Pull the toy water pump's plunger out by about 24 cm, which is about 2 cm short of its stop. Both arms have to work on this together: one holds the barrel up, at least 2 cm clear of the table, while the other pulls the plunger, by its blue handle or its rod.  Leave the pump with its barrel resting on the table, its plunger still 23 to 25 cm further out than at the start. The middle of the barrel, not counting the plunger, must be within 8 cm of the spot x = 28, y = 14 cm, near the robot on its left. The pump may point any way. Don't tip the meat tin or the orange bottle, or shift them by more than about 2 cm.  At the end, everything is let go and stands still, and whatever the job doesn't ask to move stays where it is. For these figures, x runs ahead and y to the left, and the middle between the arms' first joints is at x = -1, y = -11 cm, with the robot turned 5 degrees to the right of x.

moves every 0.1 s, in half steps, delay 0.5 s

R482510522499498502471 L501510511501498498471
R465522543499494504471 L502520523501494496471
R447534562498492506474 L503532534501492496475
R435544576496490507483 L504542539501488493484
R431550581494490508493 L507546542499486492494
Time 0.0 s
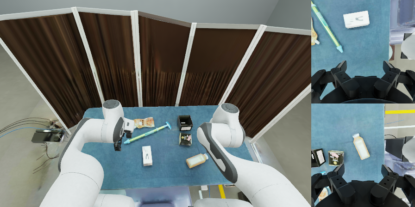C547 R584697352501600501496501400085e580612233 L458700353499600497497497400085e455612237

R432552584494490508500 L507546542499486492500
R433552585492490509500 L506546543499486492500
R435550583492488509500 L506544543500486490500
R435550583492488509500 L505544545500484490500
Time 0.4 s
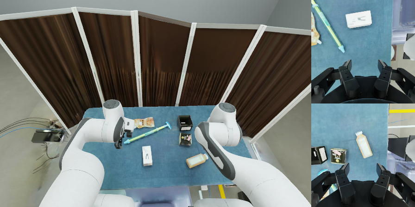C547 R580698356500600503499503400059e580611237 L458701356499600499498499400059e455611239

R435552586492488509500 L503544544500484490500
R433552585494488508500 L503544544500484490500
R433554585495486509500 L503544544499484489500
R433556585494486511500 L505546545498484490500
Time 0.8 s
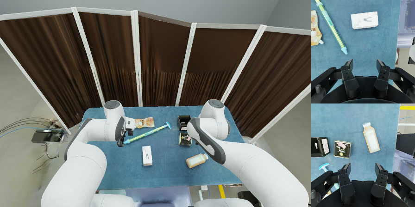C547 R570705367497600501504502400056e581606252 L459708362503600500503500400056e455608248

R435558583494486511500 L503546547499484492500
R435560583494486511500 L505548548499484492500
R435562583494486511500 L506550546500482490500
R435562583494486511500 L505552545500482490500
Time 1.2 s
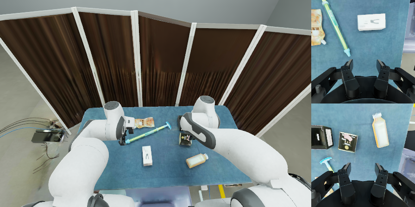C547 R563710376494600500509500400056e580604266 L460713366506600502508501400056e455606255

R435564583497486510500 L505554545500482490500
R435564583497486510500 L506554543500482490500
R436566582496486512500 L506556543500484490500
R437568580496484512500 L509558543500484490500
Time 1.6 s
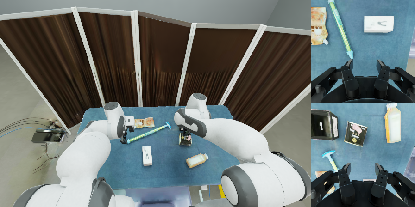C547 R554717386490600498516499401056e578605280 L460719372510599503514501401056e455604263

R437570580496484512500 L509560543502484488500
R437572580496484512500 L509560543502484488500
R437574580496484512500 L509564543502486488500
R437576580496482512500 L506566543502486488500
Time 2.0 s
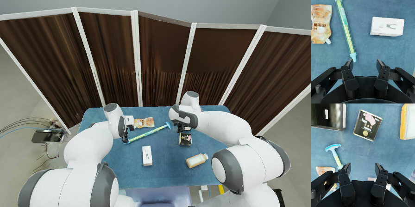C547 R546724396487599496522499403056e575608294 L461726377514599505522502402056e455604273

R440576577497482513500 L504566542503486490500
R452560559497488510500 L502552533501490493500
R458556551497488510500 L503548528502492494500
R463550545497490510500 L504542527502494494500
